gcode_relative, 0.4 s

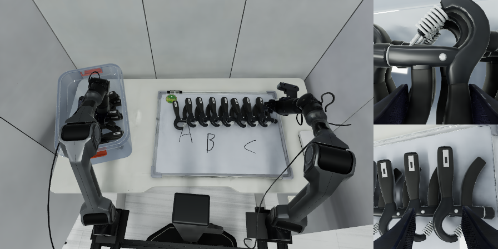R 443 -326 134, 47 27 -84, 0 -95 -30, 46. L 414 404 79, -6 25 -97, 99 16 -2, 58. Camera -89 6 961, 47 2 -88, 3 -100 -1

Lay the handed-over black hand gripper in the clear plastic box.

T1 G91 G1 X0.1 Y-0.4 Z-0.5
T2 G91 G1 X-1.0 Y-0.3 Z0.6 A0.0 B0.0 C0.0 S16.8
